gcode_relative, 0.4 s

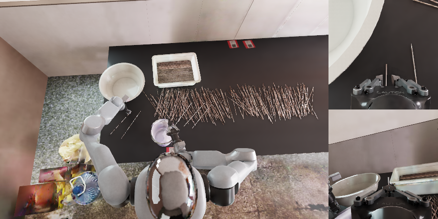R 417 -23 274, 96 25 -15, 22 -96 -19, 1. L 577 307 25, 12 -12 -99, -65 -76 1, 21. Camera 52 12 1389, 37 -1 -93, -4 -100 -1

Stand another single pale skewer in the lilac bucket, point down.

T1 G91 G1 X0.0 Y0.0 Z0.0 A0.0 B0.0 C0.0 S0.0
T2 G91 G1 X0.7 Y0.1 Z-5.3 A0.4 B-0.5 C0.5 S19.5
